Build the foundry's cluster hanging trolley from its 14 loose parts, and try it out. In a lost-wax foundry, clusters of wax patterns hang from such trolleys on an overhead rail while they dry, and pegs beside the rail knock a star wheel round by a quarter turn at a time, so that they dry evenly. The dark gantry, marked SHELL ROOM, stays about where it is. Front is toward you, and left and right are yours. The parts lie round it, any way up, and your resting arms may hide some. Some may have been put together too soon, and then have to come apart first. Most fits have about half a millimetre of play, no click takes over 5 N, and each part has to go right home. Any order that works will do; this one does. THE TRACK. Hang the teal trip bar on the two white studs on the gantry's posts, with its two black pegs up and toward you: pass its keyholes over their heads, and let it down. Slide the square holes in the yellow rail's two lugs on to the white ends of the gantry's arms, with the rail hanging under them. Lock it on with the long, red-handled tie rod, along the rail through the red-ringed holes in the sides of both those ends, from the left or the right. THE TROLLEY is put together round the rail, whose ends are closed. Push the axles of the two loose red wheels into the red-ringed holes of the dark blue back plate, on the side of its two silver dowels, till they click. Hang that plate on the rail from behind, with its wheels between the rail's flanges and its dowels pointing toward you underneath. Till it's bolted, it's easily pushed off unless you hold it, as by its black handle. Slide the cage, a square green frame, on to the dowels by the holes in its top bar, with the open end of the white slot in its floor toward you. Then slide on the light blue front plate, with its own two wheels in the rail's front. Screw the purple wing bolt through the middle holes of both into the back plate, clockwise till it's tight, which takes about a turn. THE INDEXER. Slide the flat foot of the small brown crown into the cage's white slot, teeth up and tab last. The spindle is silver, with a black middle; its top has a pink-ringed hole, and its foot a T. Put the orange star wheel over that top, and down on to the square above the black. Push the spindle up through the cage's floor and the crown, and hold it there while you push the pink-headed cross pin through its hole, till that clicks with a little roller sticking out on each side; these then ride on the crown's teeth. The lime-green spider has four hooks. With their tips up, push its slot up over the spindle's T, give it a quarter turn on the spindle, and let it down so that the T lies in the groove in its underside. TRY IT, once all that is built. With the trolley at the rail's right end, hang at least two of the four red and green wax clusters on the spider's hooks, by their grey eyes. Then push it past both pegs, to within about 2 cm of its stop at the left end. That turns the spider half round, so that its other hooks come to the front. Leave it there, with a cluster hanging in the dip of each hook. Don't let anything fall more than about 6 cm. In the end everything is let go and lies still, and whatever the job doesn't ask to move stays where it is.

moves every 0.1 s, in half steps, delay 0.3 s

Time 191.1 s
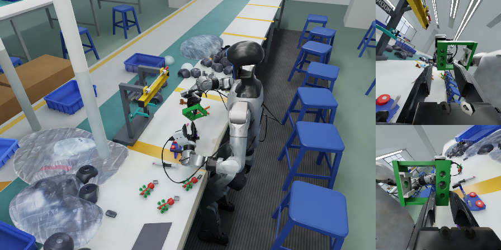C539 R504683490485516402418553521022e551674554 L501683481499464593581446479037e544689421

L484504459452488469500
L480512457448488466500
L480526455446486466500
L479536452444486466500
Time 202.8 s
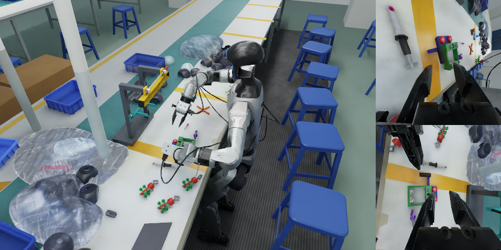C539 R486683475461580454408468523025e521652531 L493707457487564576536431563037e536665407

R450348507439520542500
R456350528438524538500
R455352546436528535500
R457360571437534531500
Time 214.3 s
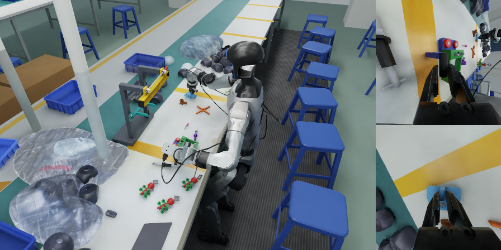C539 R507719599500594535571524434011e533667545 L492714466486562577535431563014e534673411

R501504496 L478392566523498552490e521526505
R501504496 L464390584526496568490e513552524
R501504496 L456398593530496575490
R500504498 L453410584523494578490
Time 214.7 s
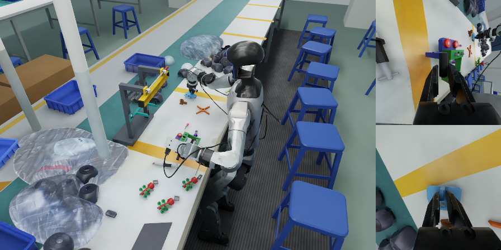C539 R507719599500594534571524434011e533667545 L494705468481560578541433562014e537672409

R500504498 L457422587525494578490
R501504496 L463434590525496578490
R501504496 L465444590525496578490
R501504496 L467450590523496580490
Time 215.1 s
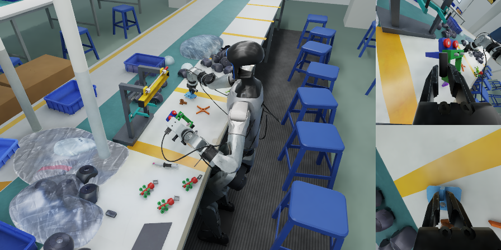C539 R507719599500594534571524434011e533667545 L487689484460533586566445552014e538682416

R502504498 L469462590523496578490
R502504498 L475470591523498578490
R502504498 L468478584519500567490
R502504498 L463484577514500557490
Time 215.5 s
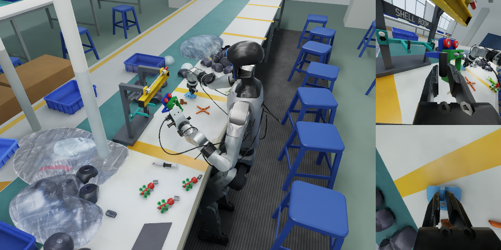C539 R507719599500594535571524434011e533667545 L480680499450499587583470547014e536692429

R502504498 L450482555507500535490
R503504496 L442480540503500519490
R503504496 L460462523503502508490
R502504498 L480444511
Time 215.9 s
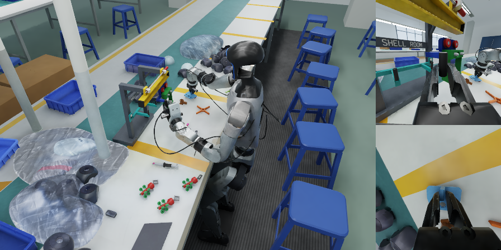C539 R507719599500594535571524434011e533667545 L470676514455471584588498547014e529695445

R502504498 L501434506506502503490
R502504498 L505428507506502503490
R501504496 L507444507505502505490
R501504496 L507462507505502505490
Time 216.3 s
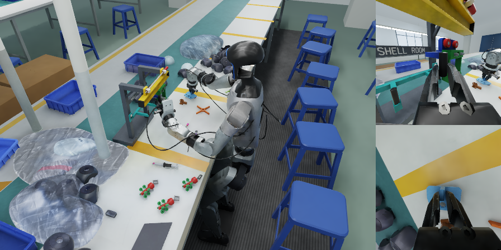C539 R507719599500594535571524434011e533668545 L464673516456472585589500546014e523692450

R501504496 L507476505505502505490
R501504496 L507476505505502505490
R501504496 L507474505507502505490
R501504496 L507474505507502505490
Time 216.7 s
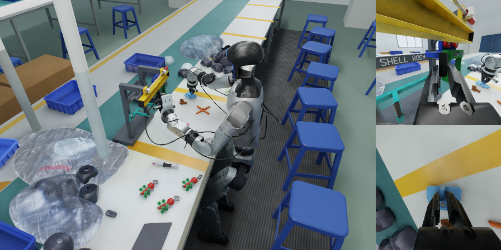C539 R507719599500594535571524434011e533667545 L464668516456472585589500546014e522691449

R501504496 L506480503505502505490
R501504496 L506486503
R501504496 L504492503
R501504496 L504498503
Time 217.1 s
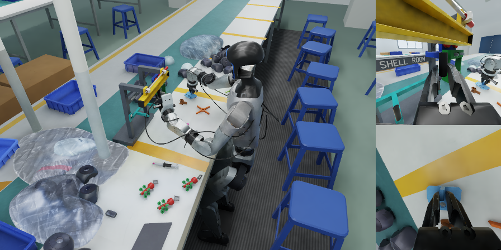C539 R507719599500594535571524434011e533667545 L464666517456470585589500546014e521691449

R501504496
R501504496
R501504496
R501504496
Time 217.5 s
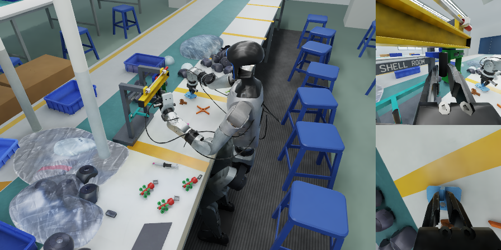C539 R507719599500594535571524434011e533667545 L465665517457469585589500545014e521691449

R501504496
R501504496 L500500498
R501504496 L503498496
R501504496 L503498496
R501504496 L503502494
R501504496 L501502496
R501504496 L501502496
R501504496 L498504498
R501504496 L498502498
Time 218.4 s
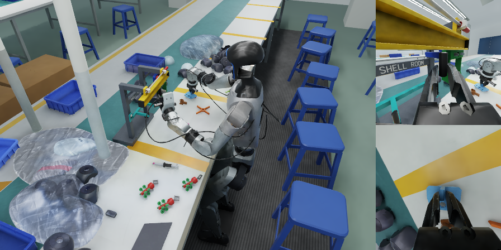C539 R507719599500594535571524434011e533667545 L466664516458468585589501545014e521691449

R501504496 L498502498
R501504496 L498502498
R501504496 L498504498
R501504496
R501504496
R501504496
R501504496
R501504496 L500500498
R501504496 L502500498
R501504496 L504500499500498500490
R501504496 L506498499
R501504496 L506498499
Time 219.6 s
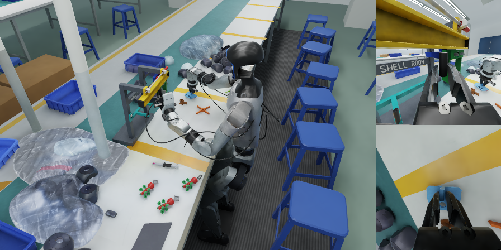C539 R507718599500594535571524434011e533667545 L466664516457469585589500545014e522691449

R501504496 L508498501
R501504496 L508500501
R501504496 L508500501500500502490
R501504496 L508502501
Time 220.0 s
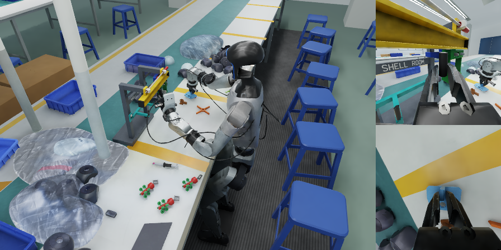C539 R507718599500594535571524434011e533667545 L466664515456468584589500546014e522692448

R501504496 L510502503
R501504496 L510502503
R501504496 L510502501
R501504496 L510502501
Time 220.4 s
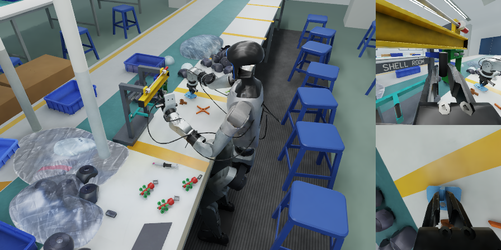C539 R507718599500594535571524434011e533667545 L467664515456468584589500546014e523692447

R501504496 L512502502
R501504496 L510502503
R501504496 L505502505
R501504496 L503502505
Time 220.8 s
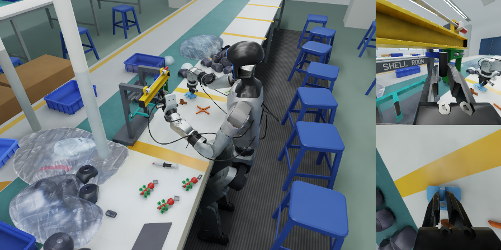C539 R507718599500594535571524434011e533667545 L468664515456468584589500546014e524693447

R501504496 L503502505
R501504496 L502502502
R501504496 L502500502
R501504496
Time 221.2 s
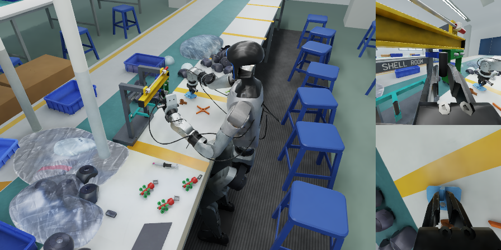C539 R507718599500594535571524434011e533667545 L469664515456468584589500546014e524693447

R501504496
R501494496
R500482498
R502460500
R499442504
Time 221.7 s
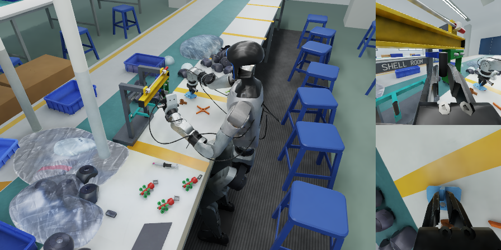C539 R507718599500594535571524434011e533667545 L469664515456468584589500546014e524693447

R518418527508506503493
R539402550516512504493
R563392570524518503493
R571388579530518502493
